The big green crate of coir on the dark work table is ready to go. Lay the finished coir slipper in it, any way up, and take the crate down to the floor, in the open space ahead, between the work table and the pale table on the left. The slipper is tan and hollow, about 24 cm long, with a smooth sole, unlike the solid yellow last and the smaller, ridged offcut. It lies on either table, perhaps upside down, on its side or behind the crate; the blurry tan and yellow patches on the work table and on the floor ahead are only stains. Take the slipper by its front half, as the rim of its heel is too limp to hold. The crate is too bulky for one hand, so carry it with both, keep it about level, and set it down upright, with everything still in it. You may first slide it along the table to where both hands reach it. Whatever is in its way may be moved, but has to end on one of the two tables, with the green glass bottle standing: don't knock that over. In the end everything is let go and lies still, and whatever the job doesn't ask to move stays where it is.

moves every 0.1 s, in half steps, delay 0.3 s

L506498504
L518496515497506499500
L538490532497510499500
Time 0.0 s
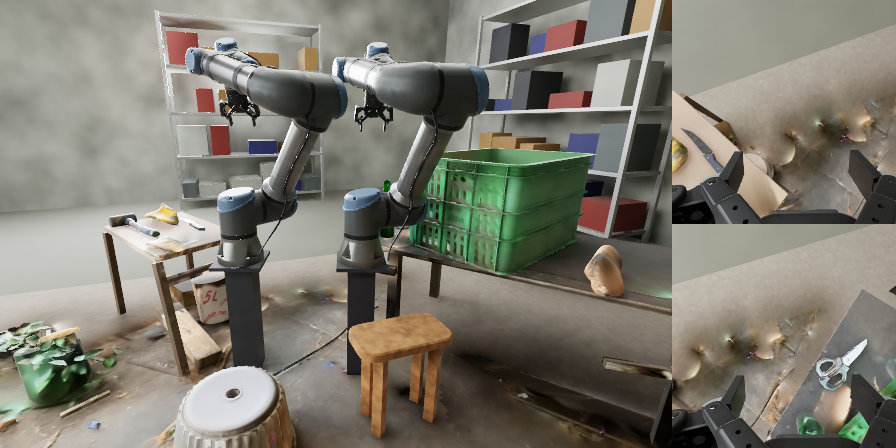C516 R536511617500589545600499501088 L406506620500587550600501498087

L558488548495516497500
L581486560495520497500
L603486570493524498500
L625488575493526498500
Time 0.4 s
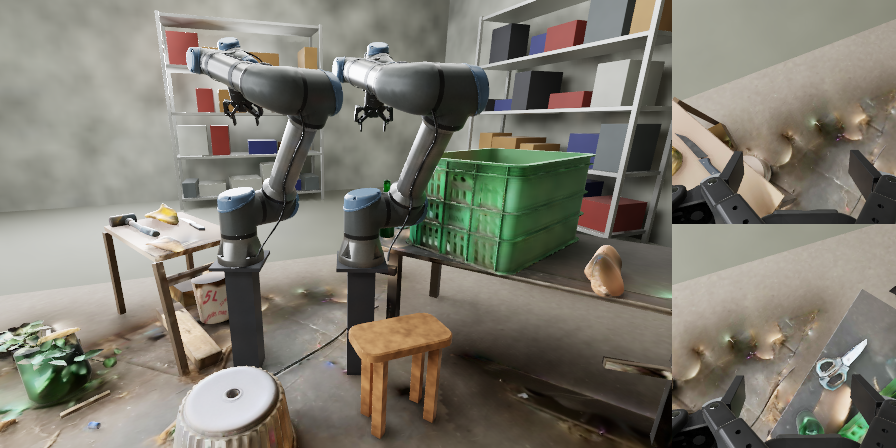C516 R536511617500589545600499501088 L410505623503587549600501494087

L644492575491526499500
L661496569492528501500
L671500560494526502500
L674506549496526501500
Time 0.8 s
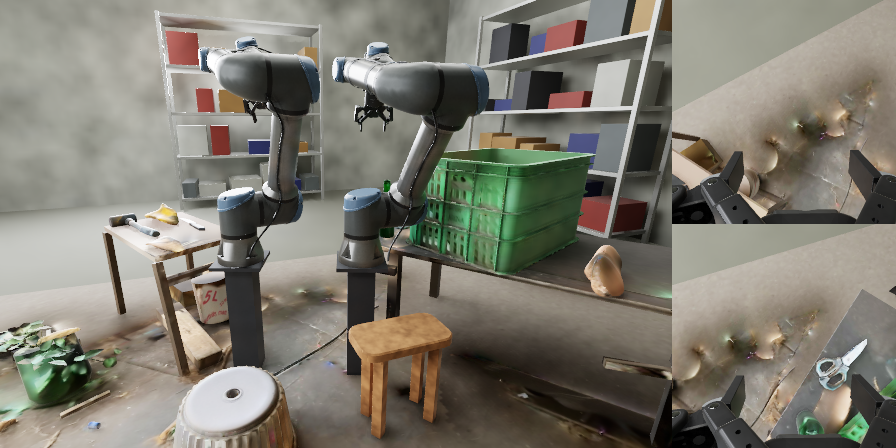C516 R536511617500589545600499501088 L430503636511589544598499479087

L665508535496522501500
L645510520496518501500
L615508511496514501500
L573506504498508501500
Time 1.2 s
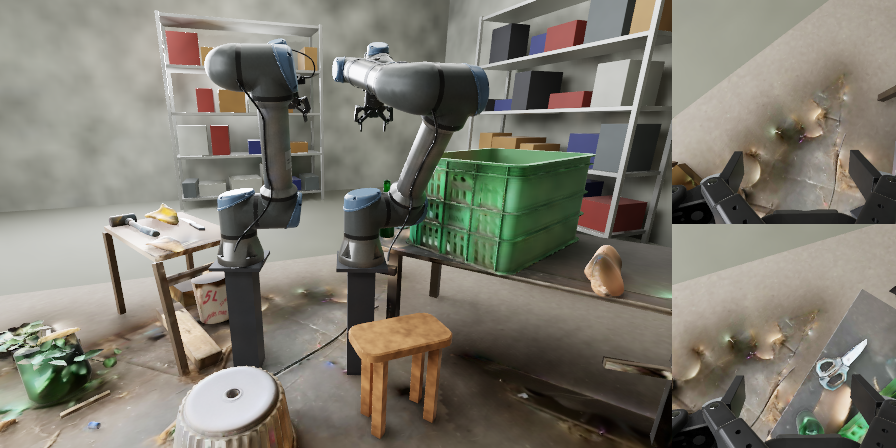C516 R536511617500589545600499501088 L464503647518591537592498461087

L532502502
L506500500
hold
hold
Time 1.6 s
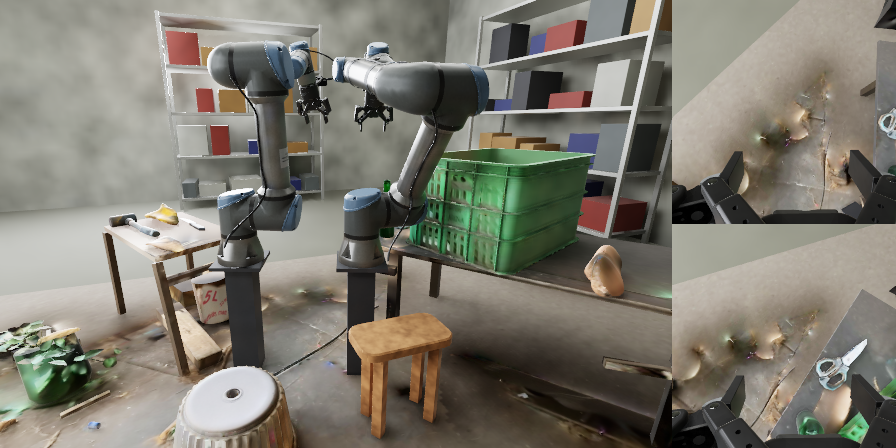C516 R536511617500589545600499501088 L480504648520592535589498455087

hold
R503500501
R511498503
R527496506500502500500
R543492509500504500500
R557490513498506501500
R571488512498508501500
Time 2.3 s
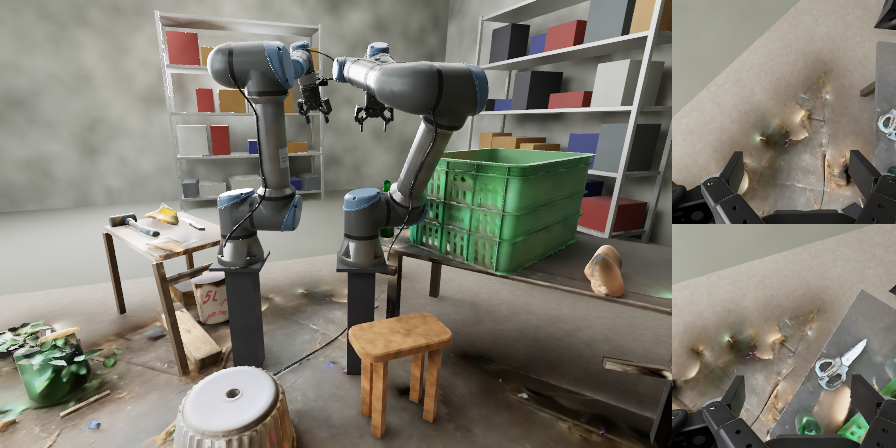C516 R537511618500589545600499501088 L480504649520592535589498455087

R586488512500508500500
R602488511503510501500
R618486508503510501500
R635486500503510501500
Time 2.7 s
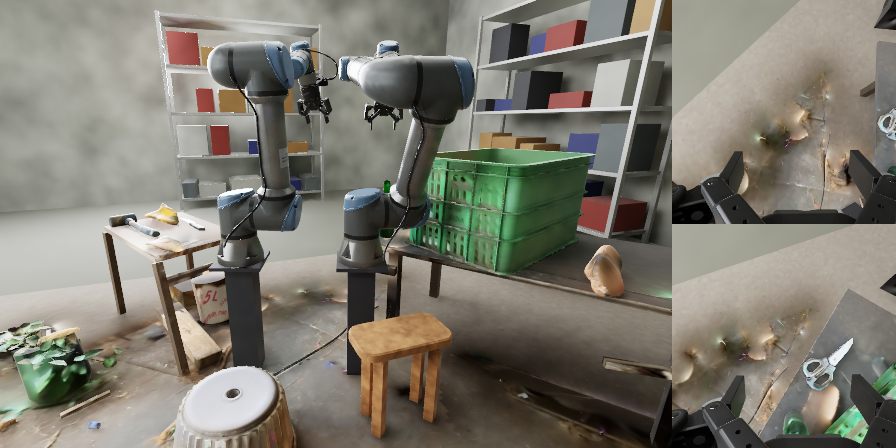C516 R550509620502590544600499496088 L480504649520592535589498455087

R650486489502510499500
R663486478504512499500
R675486464506514498500
R684486446510514497500
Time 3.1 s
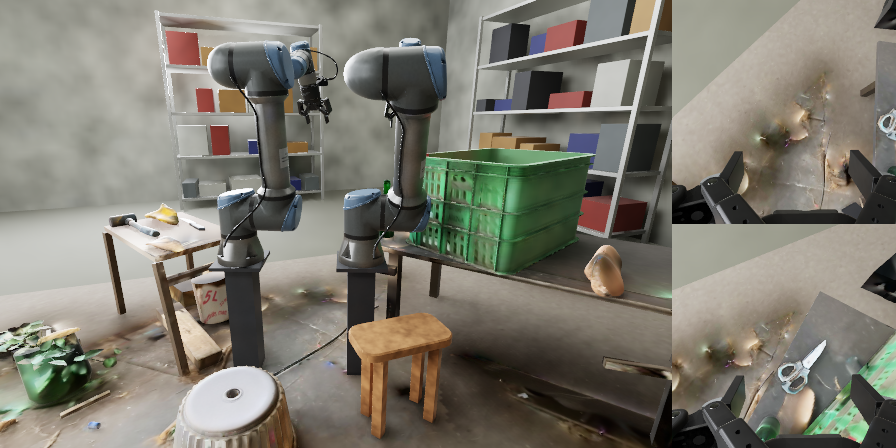C516 R570507620504589545600500491088 L480504649520592535589498455087

R693488427509514495500
R697490406510514492500
R696492386510514491500
R693492361511514488500
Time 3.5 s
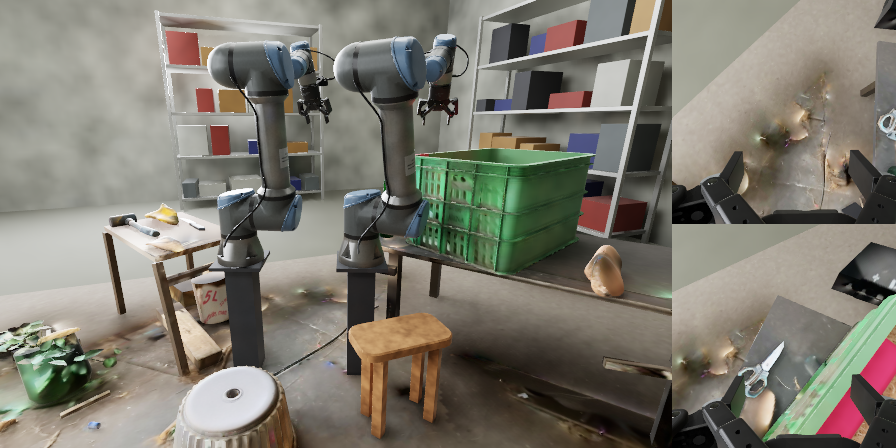C516 R607504611510586549598499481088 L480504649520592535589498455087

R684494341508514487500
R671496322508514487500
R657498310508514485500
R639498299507516483500
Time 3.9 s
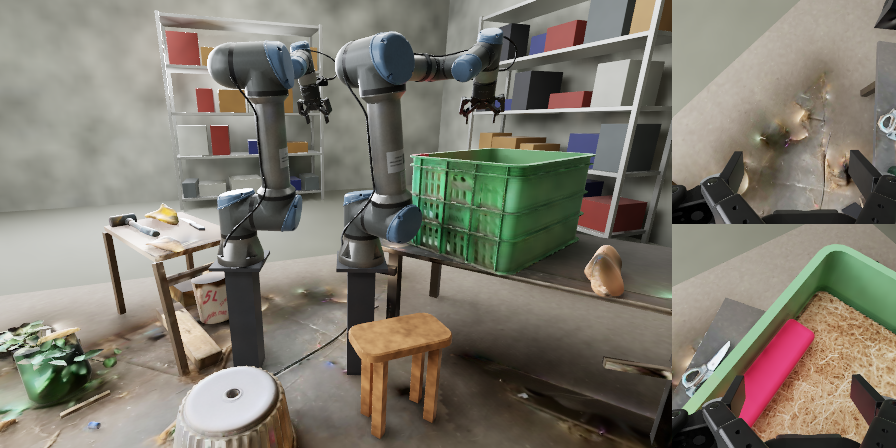C516 R638503591519583553596494473088 L480504649520592535589498455087

R618500293505516482500
R597500294505514482500
R578502300503512482500
R561502312501512485500
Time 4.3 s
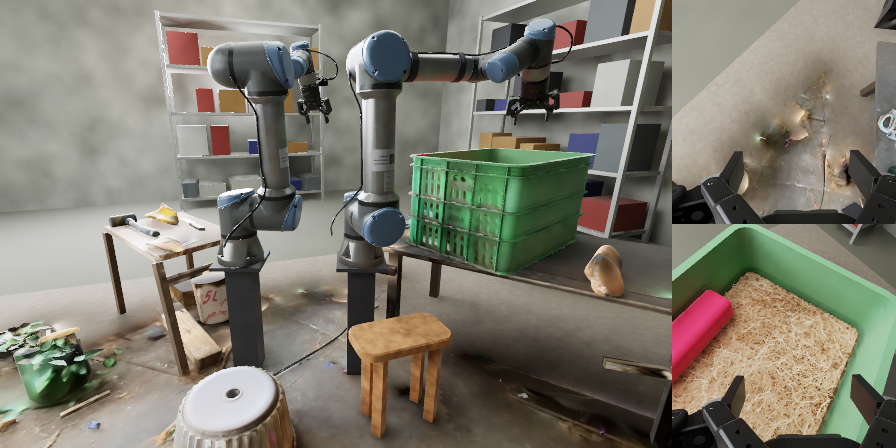C516 R669503551534577554591485462088 L480504649520592535589498455087

R543502328499512485500
R529502350500510487500
R519504378501506489500
R513502410499504492500
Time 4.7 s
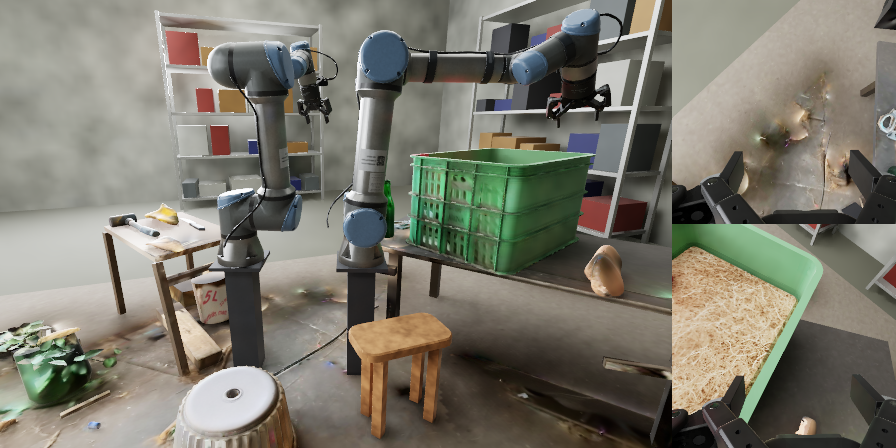C516 R680503519545573552587478456088 L480504649520592535589498455087

R507502445
R503500476
R500500494
hold
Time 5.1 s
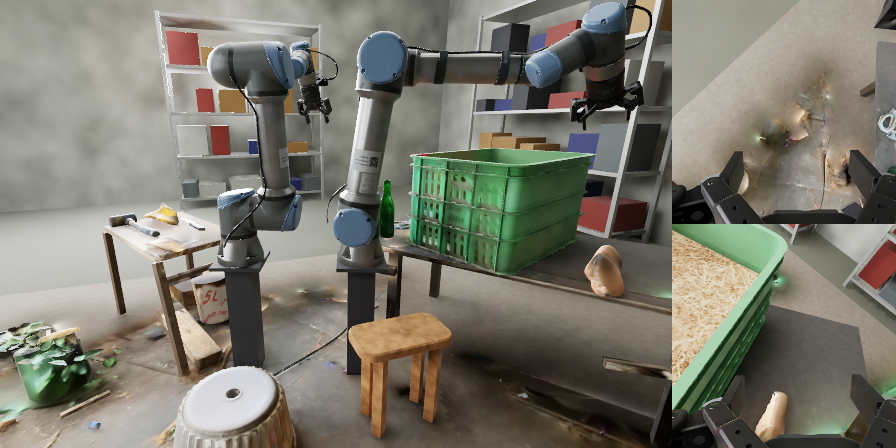C516 R683503499551570550584472453088 L480504649520592535589498455087

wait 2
R506524487
R519592454502496499500
R527684409504492499500
R515764373507488496500
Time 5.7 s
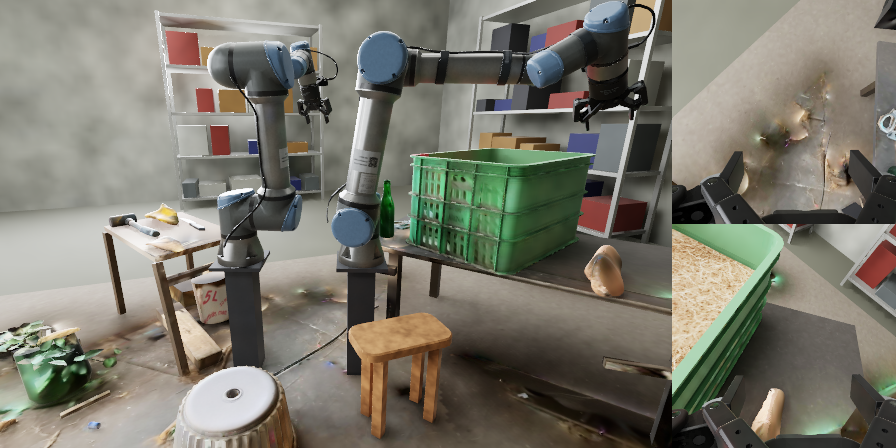C516 R683504497552570549583471453088 L480504649520592535589498455087

R504686410505494496500
R478702406506494494500
R451724402510494491500
R453696414508494491500
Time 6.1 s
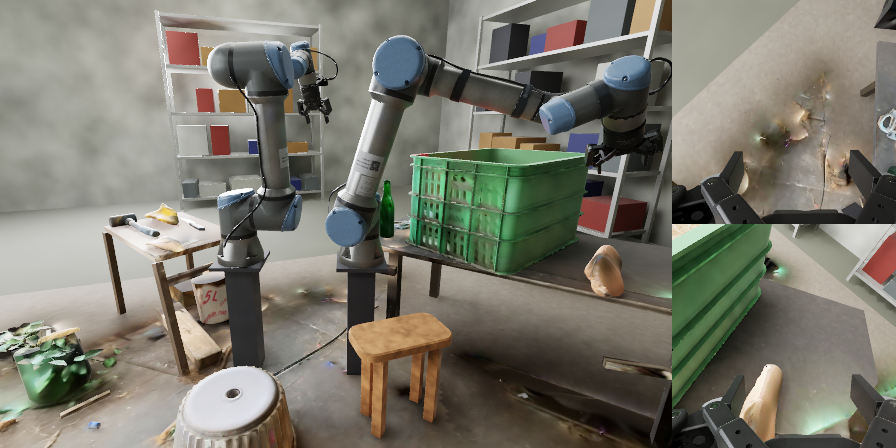C516 R686542478551567554585471456088 L480504649520592535589498455087

R442662437508496491500
R437642449505496490500
R431644451508498491500
R469562481
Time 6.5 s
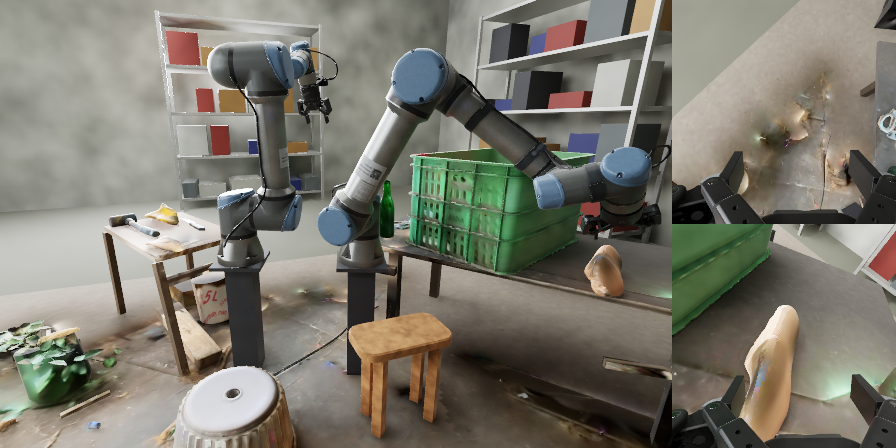C516 R680571465552562559585469458088 L480504649520592535589498455087

R491516497
hold
hold
hold
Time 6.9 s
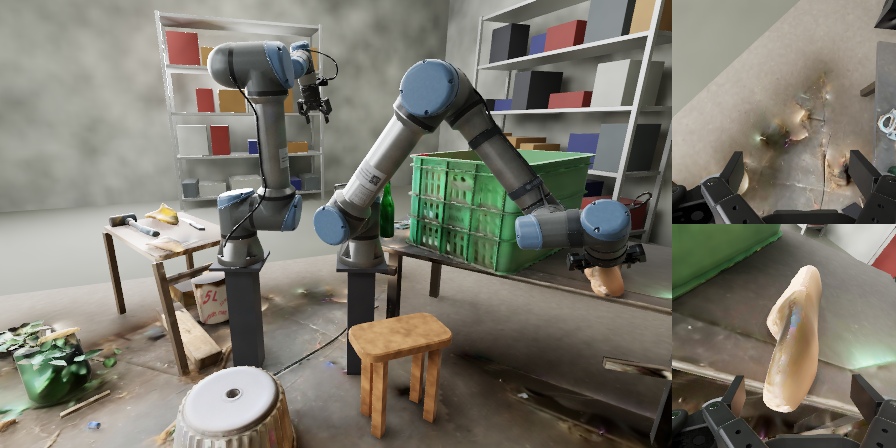C516 R671590459554558561584466457088 L480504649520592535589498455087

hold
R506510504
R512518511
R516526518
R517524520
R516524518498498501500
R514522517
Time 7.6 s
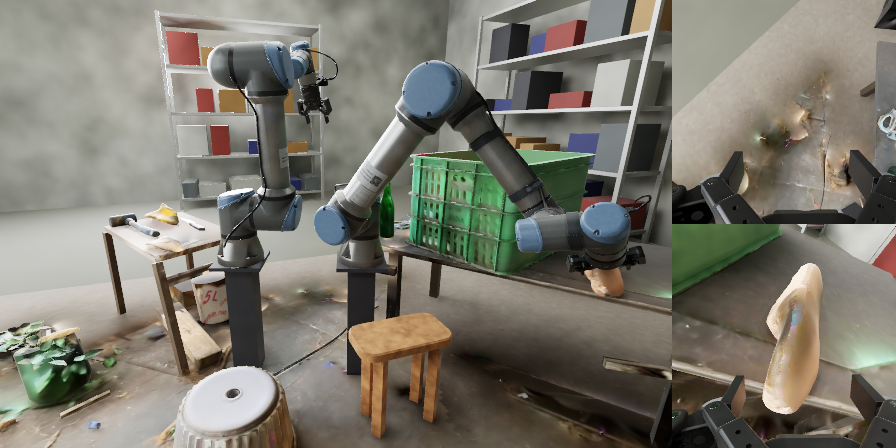C516 R672592460554558561584466457088 L480504649520592535589498455087

R513520515
R513516513
R512516511
R512514511
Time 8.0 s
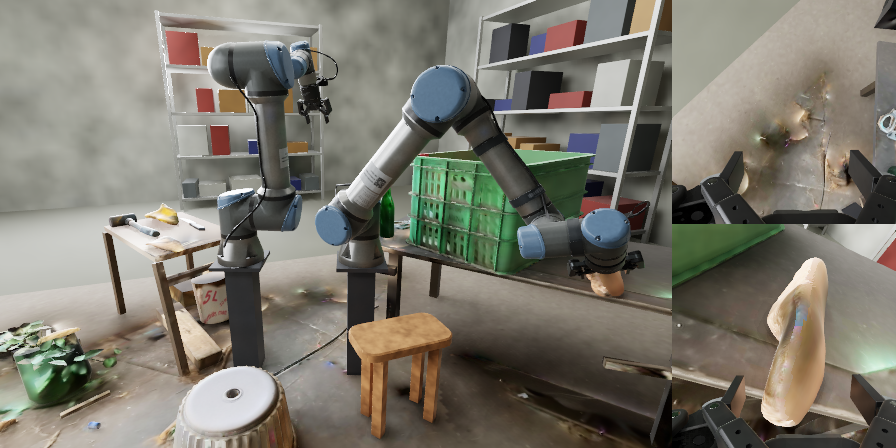C516 R675596463554558561584466458088 L480504649519592535589498455087

R509510508
R507508508
R506506506
R509508510
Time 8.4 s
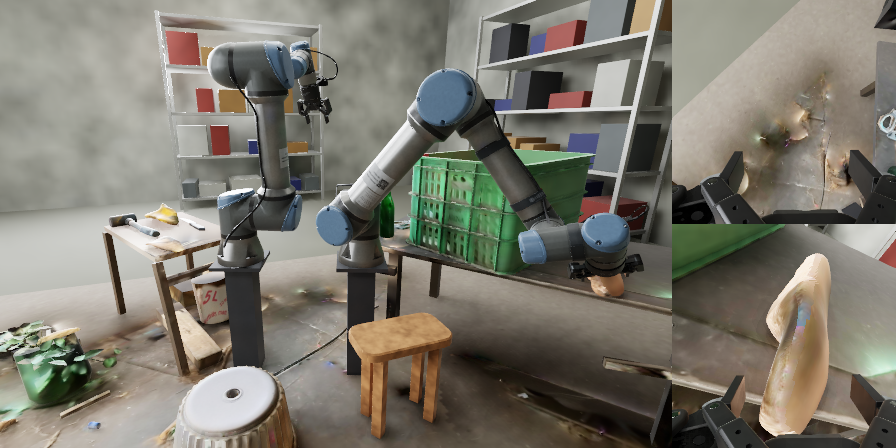C516 R676598464554558561584466458088 L480504649519592535589498455087

R509508508
R509508508
R506506506
R506506506
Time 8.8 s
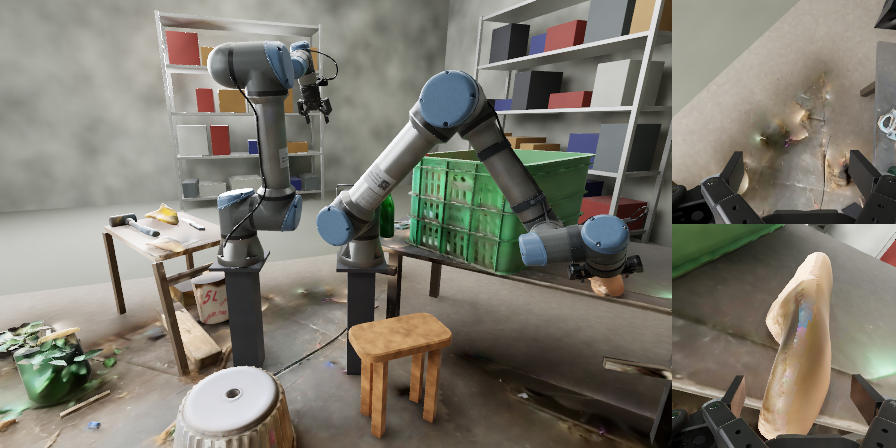C516 R677600466554558561584466458088 L480504649519592535589498455087

R506504506
R506506506
R506504504
R506504504
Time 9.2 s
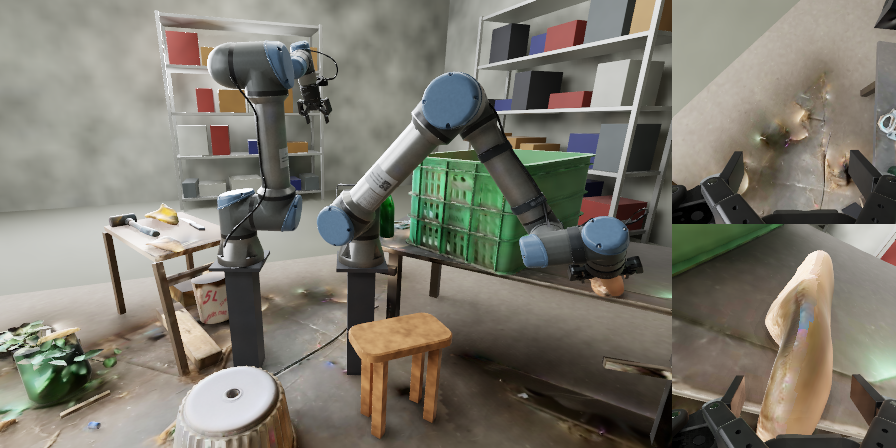C516 R678601467554558561584466458088 L480504649519592535589498455087

R506504504
R506504504
R506504504
R506504504
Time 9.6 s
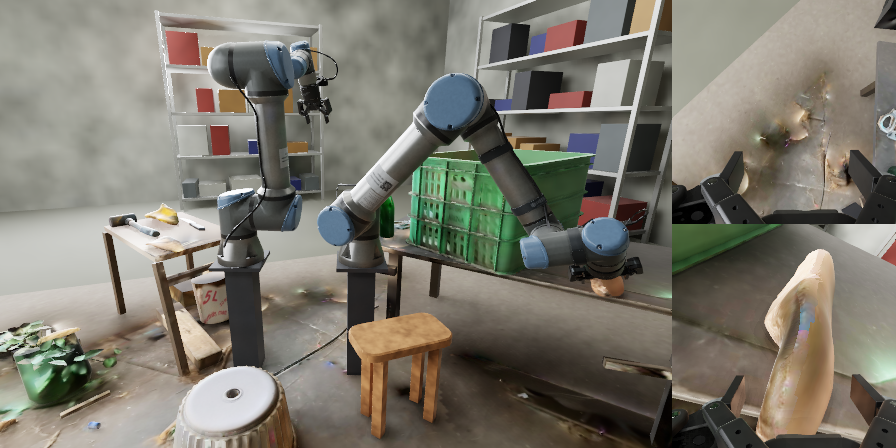C516 R679601467554558561584466458088 L480504649519592535589498455087

R504504505
R504504505
R504504505
R504506505
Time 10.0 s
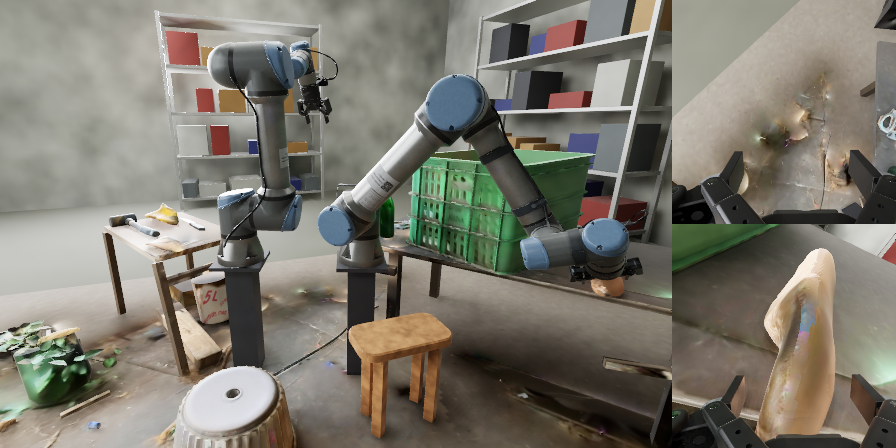C516 R679602468554558561584466458088 L480504649519592535589498455087

R503504503
R503502503
hold
hold
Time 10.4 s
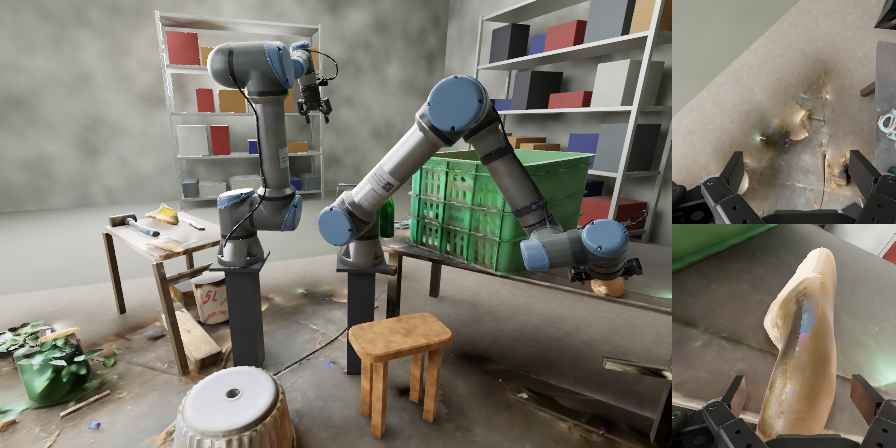C516 R680603469554558561584466458088 L480504649519592535589498455087

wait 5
R500500500499500498460
R500500500499500498460
R500500500500500500460
R498502501501500502460
R498502501501500502460
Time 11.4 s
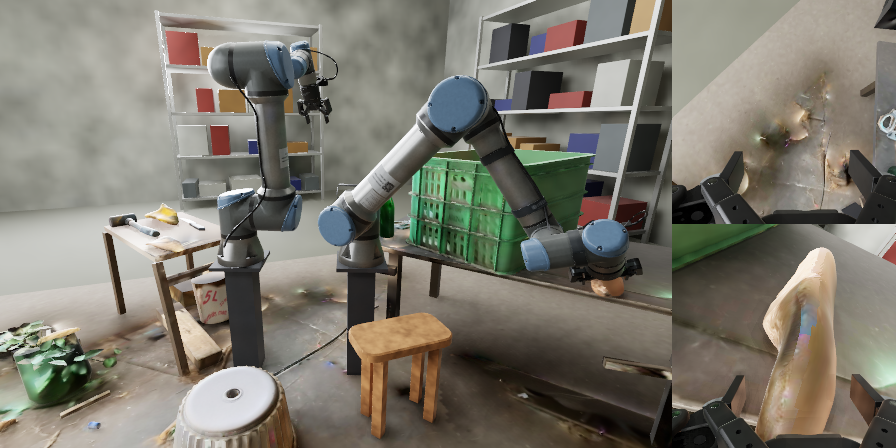C516 R680603469554558561584465459072 L480504649519592535589498455087

R498500501500500500460
R498500501500500500460
R498500501500500500460
hold
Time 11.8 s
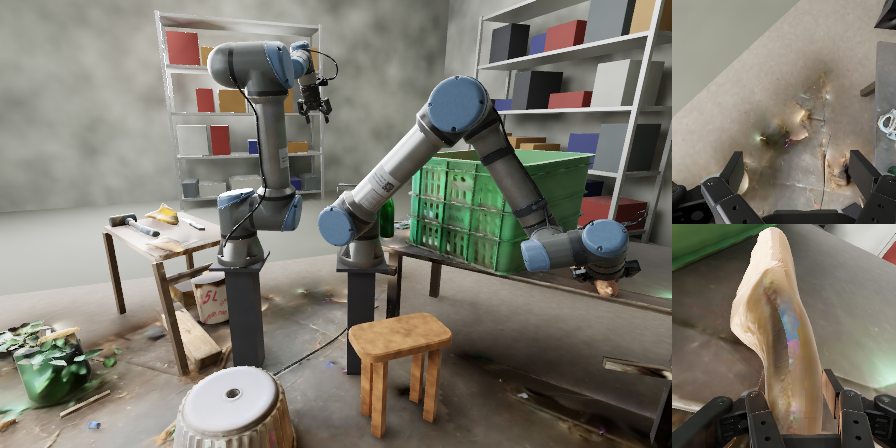C516 R680603469554558561584465458046 L480504649519592535589498455087

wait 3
R500498500
R499494498
R503482497
R504472494
R506464492
R506464492
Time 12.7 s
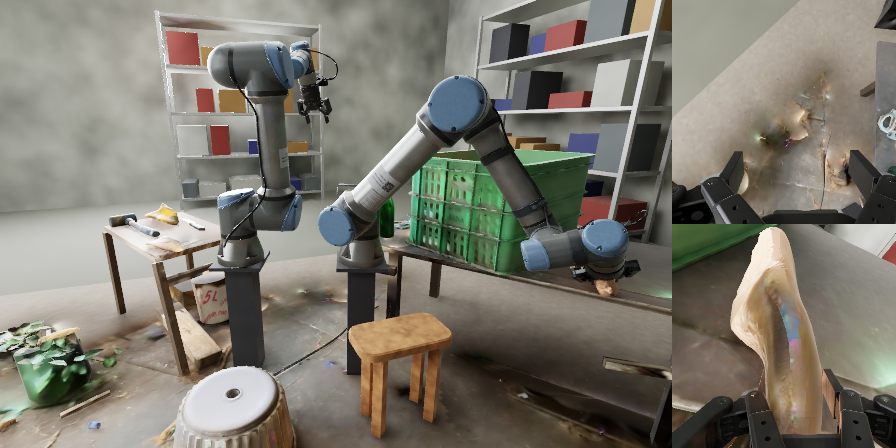C516 R680602469554558561584466458046 L480504649519592535589498455087

R507464489
R508464491
R505462490
R506462492
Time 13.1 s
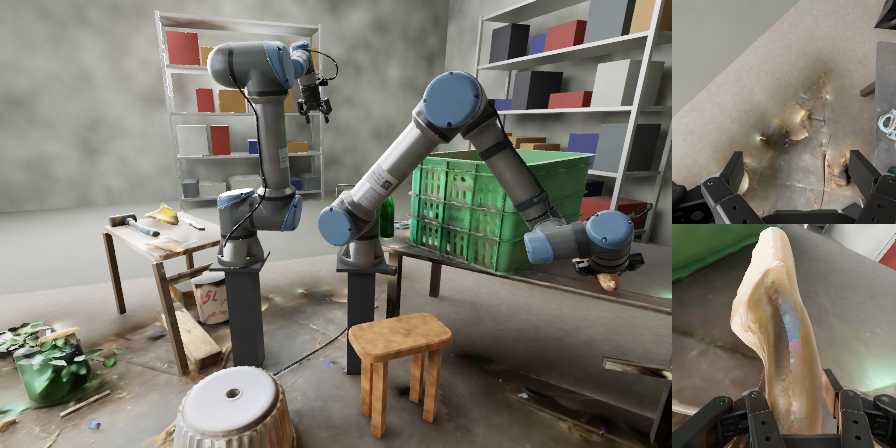C516 R681597468554558561584466458046 L480504649519592535589498455087

R506462492
R506468492
R503480495
R501490496
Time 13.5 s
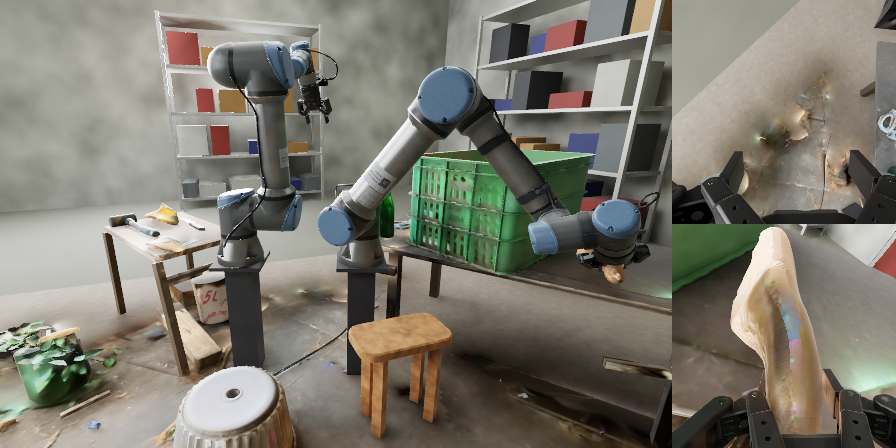C516 R682592467554558561584466458046 L480504649519592535589498455087

R499494498
R499496498
R499496498
R499496498
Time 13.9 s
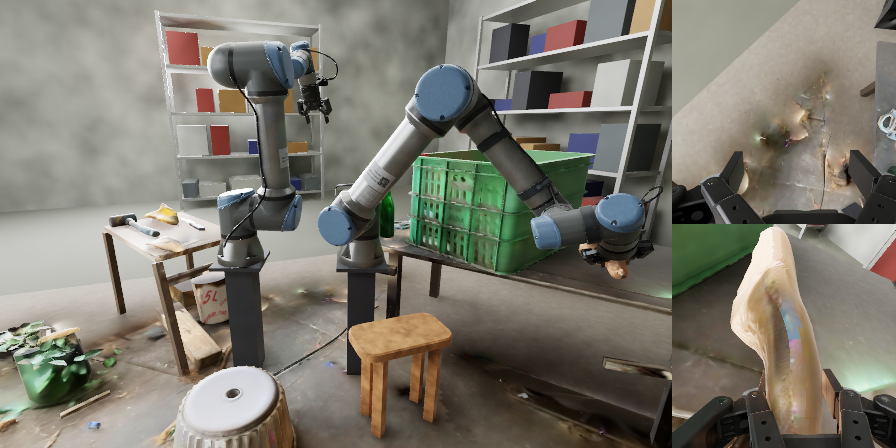C516 R682589466554558561584466458046 L480504649519592535589498455087

R499496498
R499496498
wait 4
R521448500499500496490
R560310504498502486490
R587134522496504474490
R561208524496502480490
R526170546497502478490
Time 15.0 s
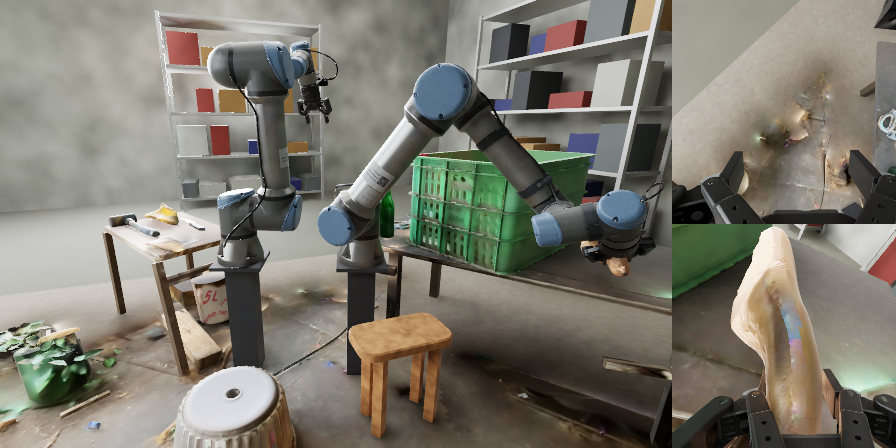C516 R686578466556557560583463458046 L480504649519592535589498455087

R490164560497502478490
R488204554497502478490
R478334537498500488490
R492446513
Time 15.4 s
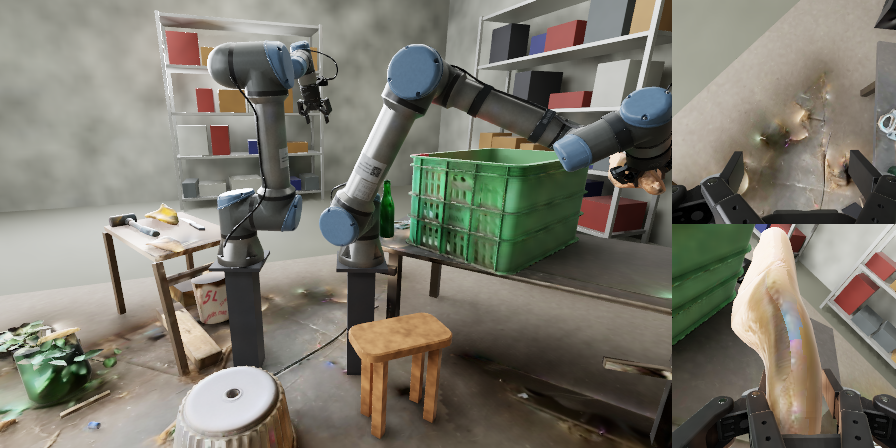C516 R694511473565549558575449458045 L480504649519592535589498455087

R495458512
R503502501
hold
hold
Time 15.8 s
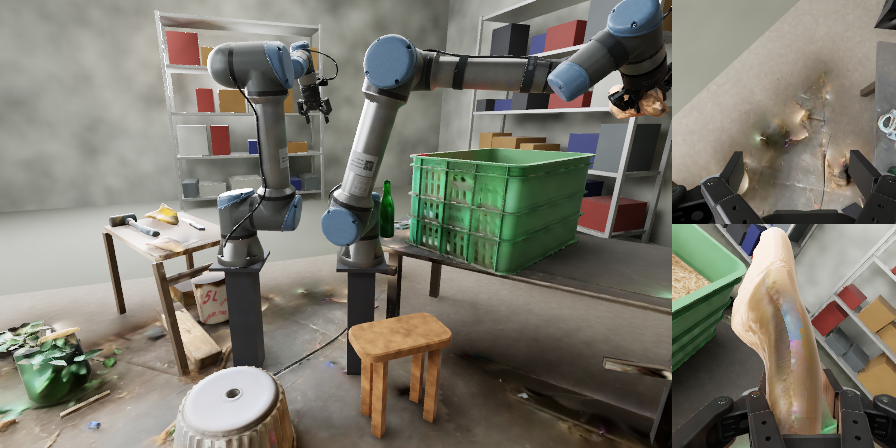C516 R691490477568546557572445458045 L480504649519592535589498455087

R503502501
R503502501
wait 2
R504506518501500502490
R507520565501498508490
R506542628499494517490
R496558688498490526490
R479572726495488531490
R457582748493488532490
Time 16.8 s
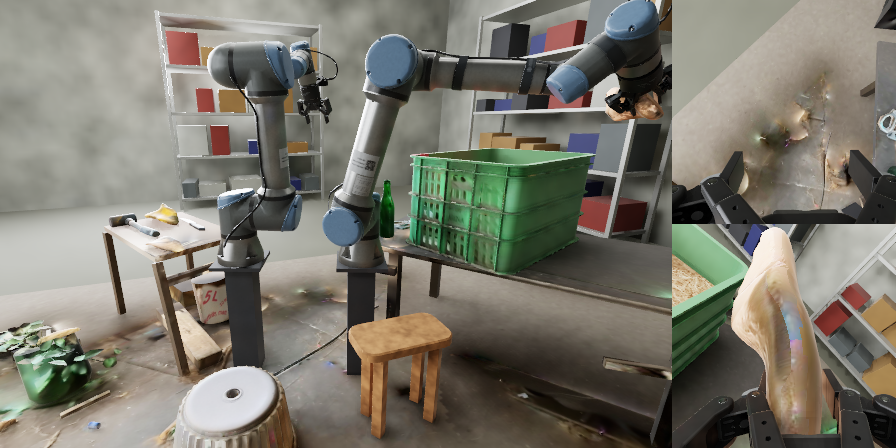C516 R692493485566548558575448459045 L480504649519592535589498455087

R434586749489488531490
R416586732487490530490
R406580701485490526490
R406572663485492520490
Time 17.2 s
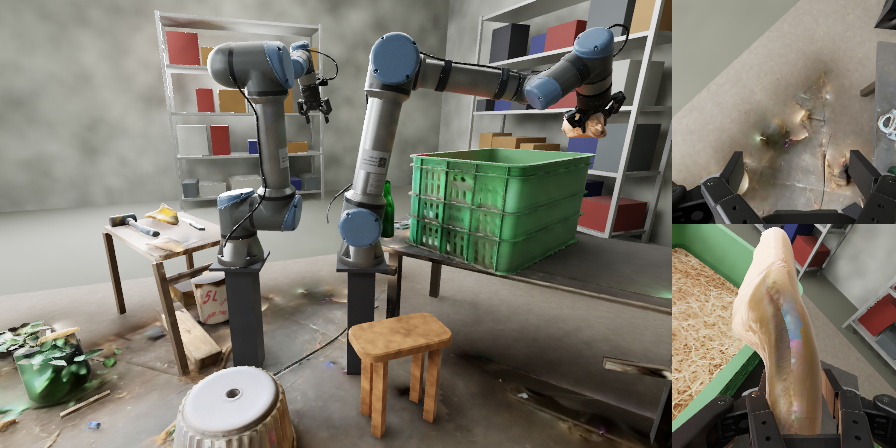C516 R687507526551561561586462466045 L480504649519592535589498455087

R421554620487494513490
R448534572492496507490
R476514531
R494502506
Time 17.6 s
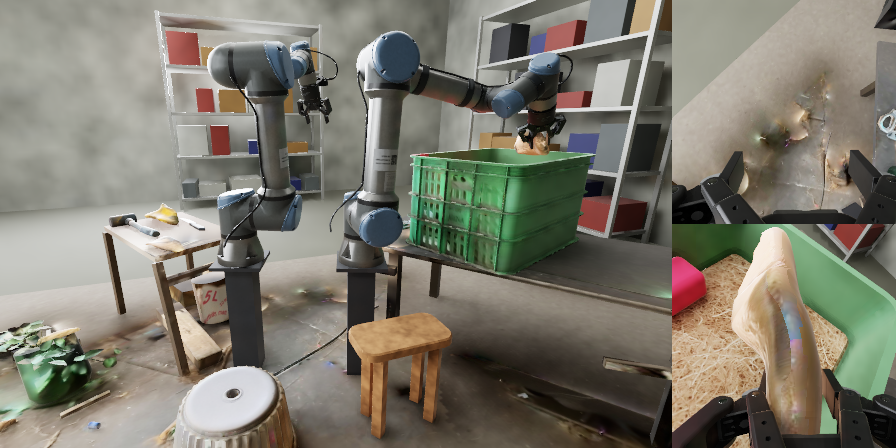C516 R671521561537573557593473474045 L480504649519592535589498455087

hold
hold
hold
R499510498
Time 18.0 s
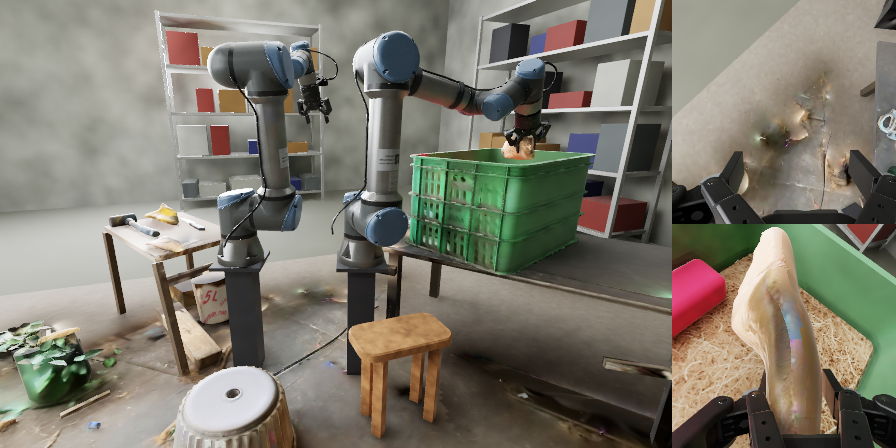C516 R666524568534575556594475476045 L480504649519592535589498455087

R499524498
R500534500
R500536500
R502536499
R500536500
R500536500
R500536500
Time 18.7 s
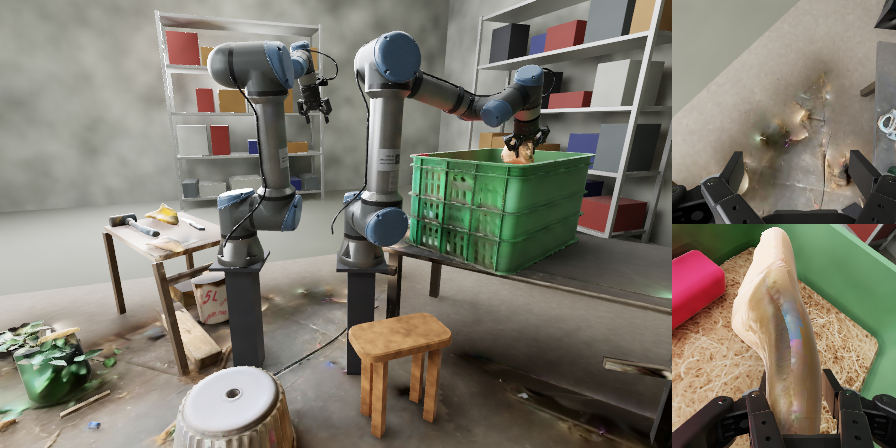C516 R666529568535575556594474476045 L480504649519592535589498455087

R500536500
R500536500
R500536500
R500536500
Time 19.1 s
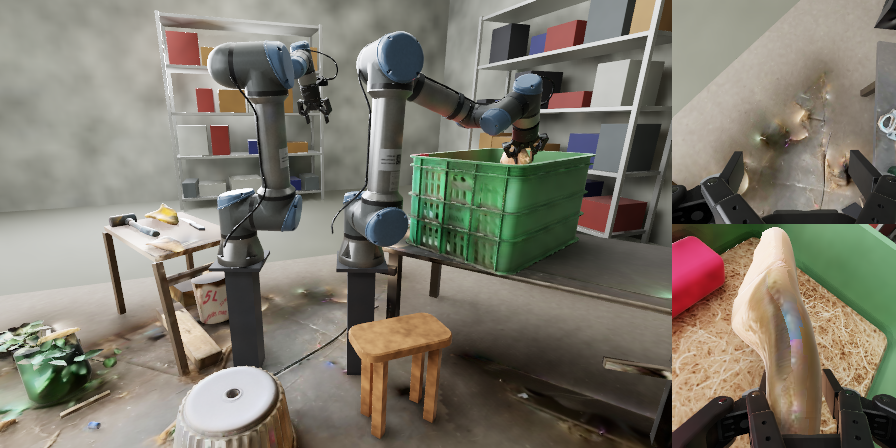C516 R666536568535575556594474476045 L480504649519592535589498455087

R500536500
R500536500
R500536500
R500528500
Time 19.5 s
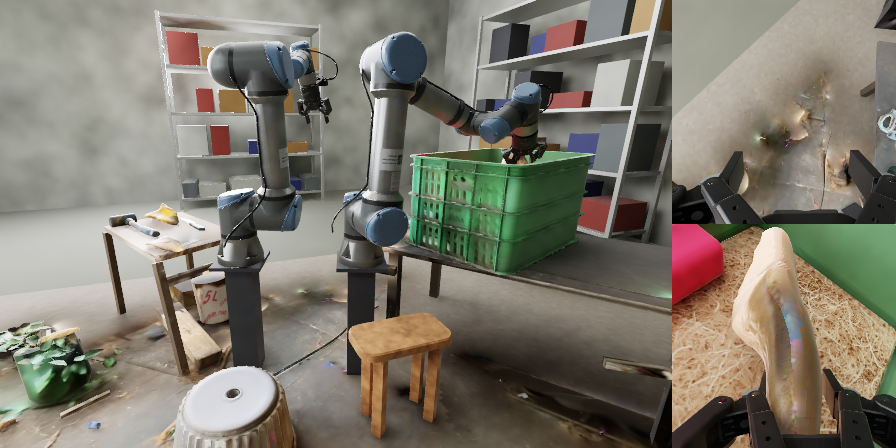C516 R666542568535575556594474476045 L480504649519592535589498455087

R500516500500500500540
R500506500500500500540
R500504500500500500540
R500504500501500502536
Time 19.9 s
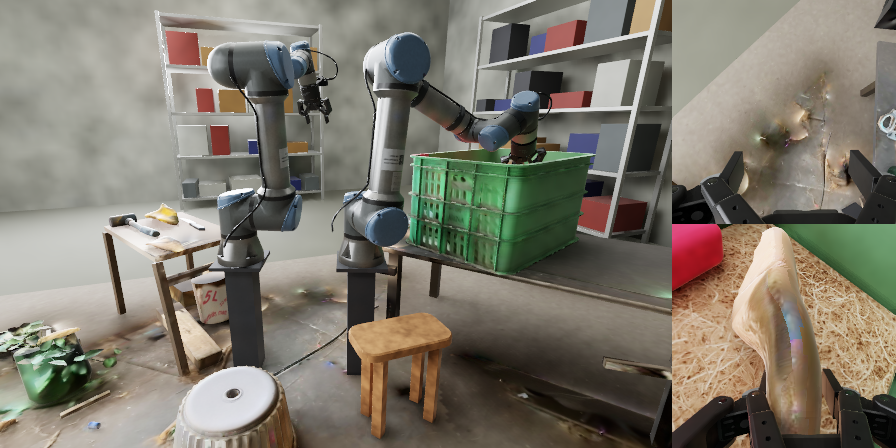C516 R666546568535575556594474476045 L480504649519592535589498455087

R500504500501500502524
R500504500499500503512
hold
hold
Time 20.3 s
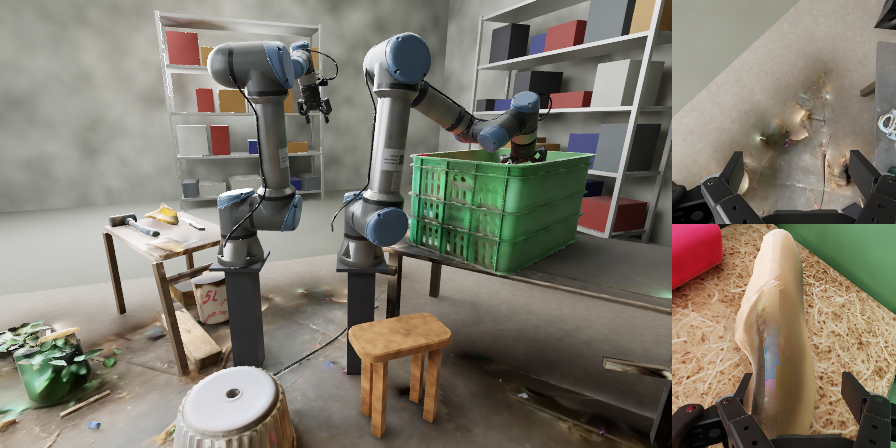C516 R666546568535575556594475476081 L480504649519592535589498455087

hold
hold
hold
hold
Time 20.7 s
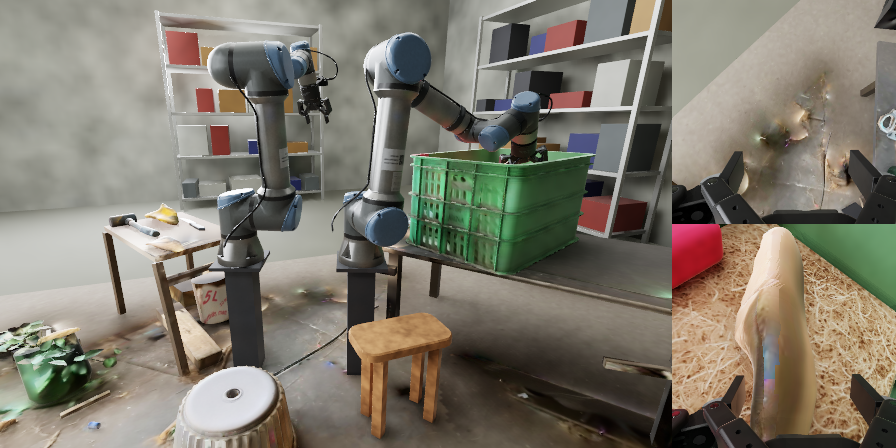C516 R666547568534576556594475476087 L480504649519592535589498455087

hold
R496492493
R491482486
R489472480
R489470480
R489472480
R487472481
R489472480
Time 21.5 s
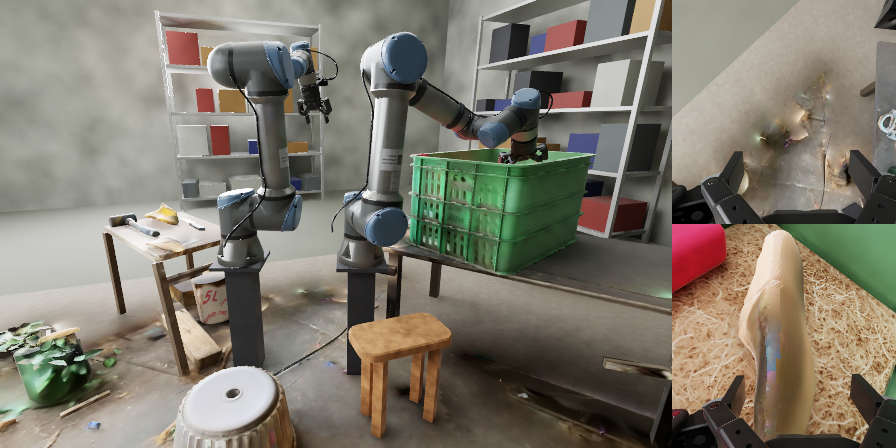C516 R665544566534576556594475477087 L480504649519592535589498455087

R491474484
R494472487
R495470491
R495466491
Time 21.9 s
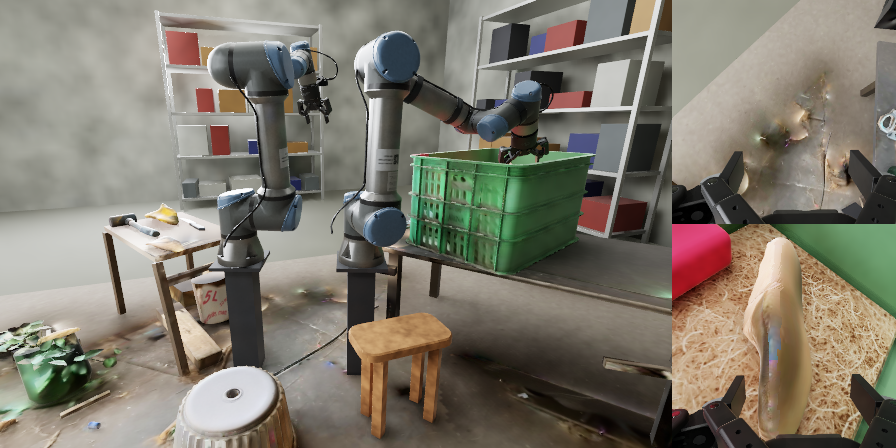C516 R663539562534576556594475477087 L480504649519592535589498455087

R495466491
R495464491
R496476493
R497486497
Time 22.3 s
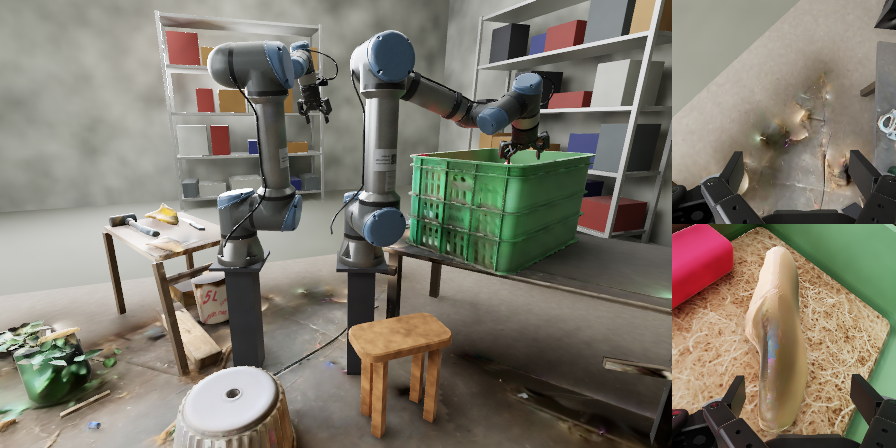C516 R662534561534576556594475477087 L480504649519592535589498455087

R499496498
hold
hold
hold
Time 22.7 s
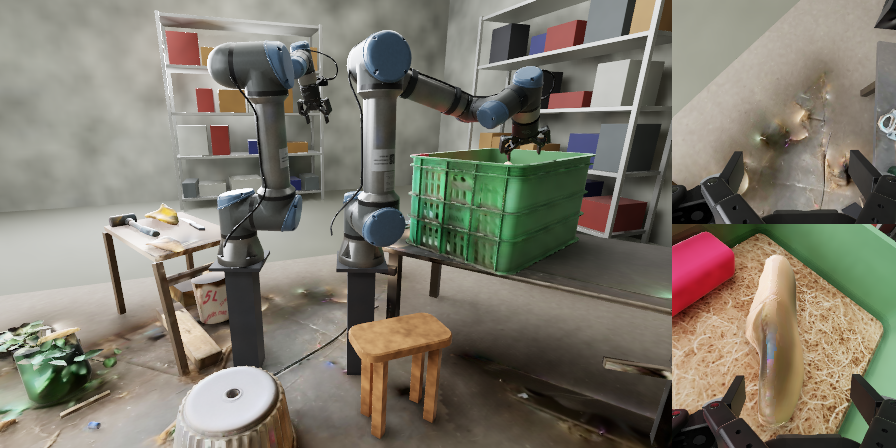C516 R662530560534576556594475476087 L480504649519592535589498455087

hold
R508496498500504500500
R528492497500512506500
R561488493497524516500
R588488492495534525500
R606486489493542530500
R611486487491548530500
R613488484491550530500
R606490482490550528500
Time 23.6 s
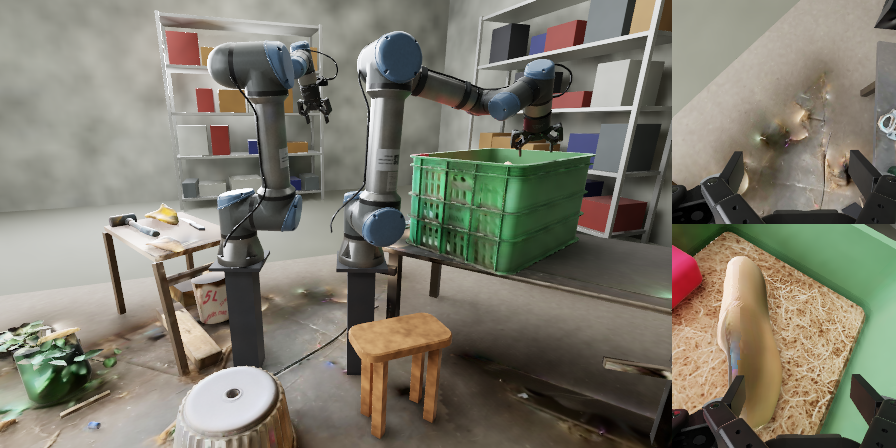C516 R676527558534581547590486459087 L480504649519592535589498455087

R595494482491548524500
R578496481490542520500
R559500487492534515500
R535502493495520510500
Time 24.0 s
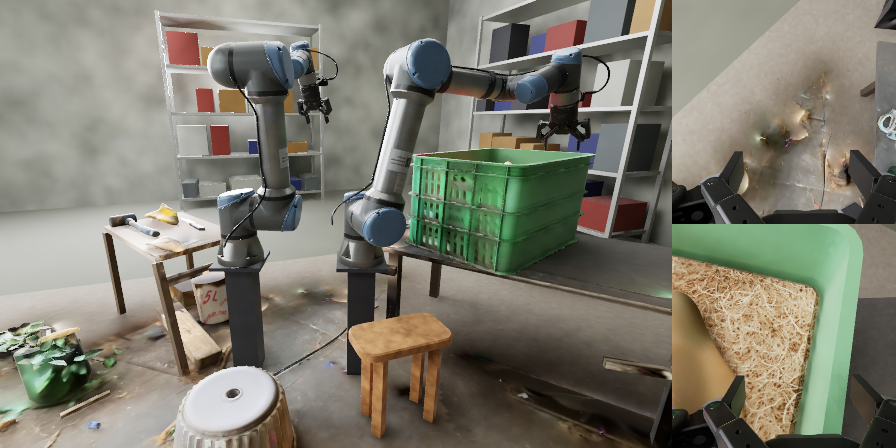C516 R693525555532589533577497436087 L480504649519592535589498455087

R516504497499510504500
R504504501
hold
hold
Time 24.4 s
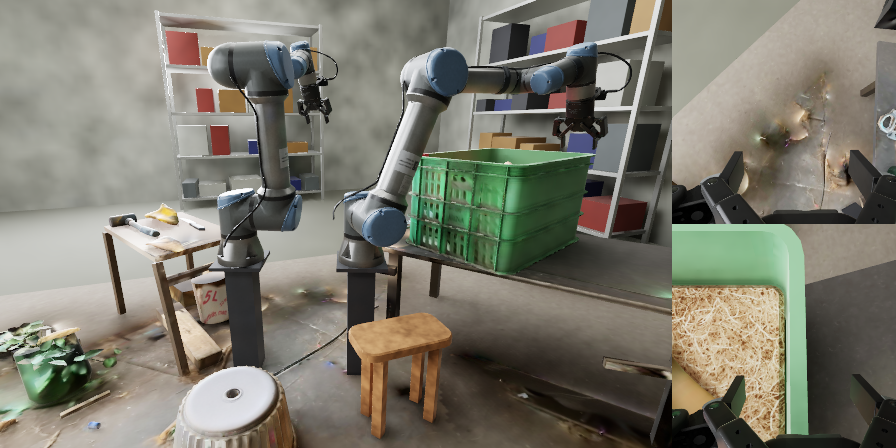C516 R703524553529593524563500422087 L480504649519592535589498455087

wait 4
L513502500500502500500
L542506499500506500500
L589510496498510501500
L635514488498516501500
L677520474499520503500
